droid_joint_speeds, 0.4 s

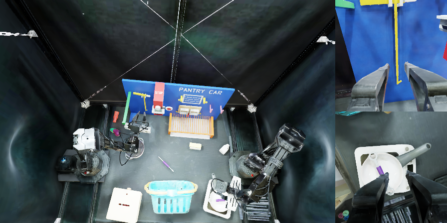R joints 51 -23 37 -21 72 77, -150 -263 176, 15 31 -94, 94 -33 4, 26. L joints 13 13 49 -67 -84 27, 279 176 187, 98 -18 8, -18 -98 0, 23. Camera -231 66 1244, 45 -4 -89, 1 -100 5

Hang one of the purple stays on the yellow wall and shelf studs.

[0.39, -0.10, 0.28, -0.11, -0.23, 0.10, 0.58, 0.00, 0.00, 0.00, 0.00, 0.00, 0.00, 0.61]
